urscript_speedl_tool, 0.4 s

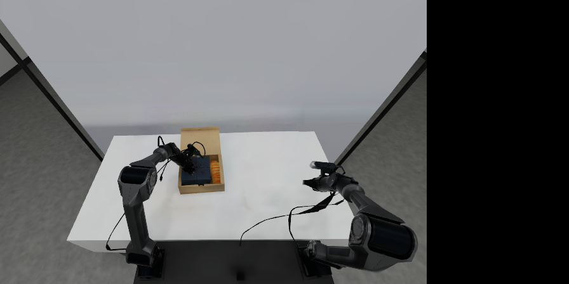R 437 794 404, 8 90 42, -98 1 17, 7. L -135 850 538, 33 93 17, -51 2 86, 9. Camera 966, -2 76 64, 100 3 0

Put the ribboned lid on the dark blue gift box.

speedl(in_tool([0.000, 0.000, 0.000, 0.00, 0.00, 0.00]), a=5) # right
rq_move(237) # right
speedl(in_tool([0.010, -0.001, 0.019, -0.03, -0.10, 0.02]), a=5) # left
rq_move(255) # left
